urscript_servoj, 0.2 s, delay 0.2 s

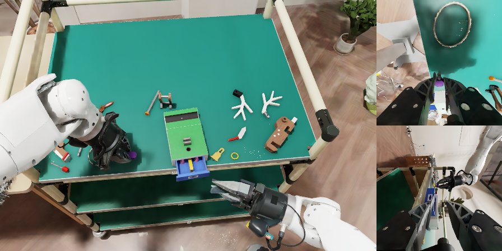R joints -77 -47 45 -71 -71 -39 -44, 413 -86 50, 43 90 1, 1 -2 100, 32. L joints 8 -60 17 -55 144 -11 62, 516 123 50, -2 -39 -92, 100 -5 0, 17. Camera 179 6 746, 51 -5 -86, -9 -100 1
servoj([-1.3460, -0.8206, 0.7851, -1.2377, -1.2446, -0.6761, -0.7619]) # right
rq_move(159) # right
servoj([0.1381, -1.0442, 0.2976, -0.9638, 2.5184, -0.1836, 1.0745]) # left
rq_move(204) # left

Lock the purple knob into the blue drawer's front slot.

servoj([-1.3915, -0.6513, 0.8549, -1.3199, -1.1454, -0.7573, -0.7832]) # right
rq_move(192) # right
servoj([0.0847, -1.1120, 0.2496, -1.0599, 2.4481, -0.4148, 1.0180]) # left
rq_move(255) # left
